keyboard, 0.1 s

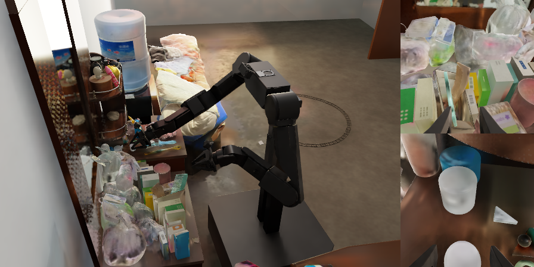R -359 1223 1675, -84 47 -26, -29 0 96, 42. L -25 1096 1354, -95 31 -6, -9 -6 99, 23. Base. Camera 1254, 0 56 83, 100 0 0

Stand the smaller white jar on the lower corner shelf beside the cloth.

R> x5
